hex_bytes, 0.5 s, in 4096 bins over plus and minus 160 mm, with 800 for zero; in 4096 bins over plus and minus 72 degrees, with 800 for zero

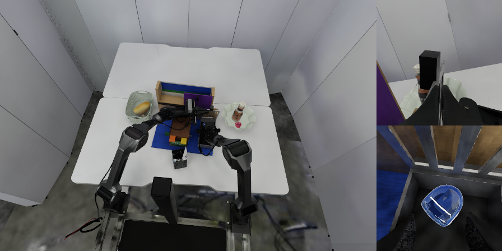R 141 1031 621, -3 68 73, 100 0 4, 46. L 122 853 614, 100 2 8, 7 26 -96, 0. Camera 1065, 2 85 52, 100 -3 0

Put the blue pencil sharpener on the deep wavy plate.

81481E8127F980980484E800800800800800800FFF
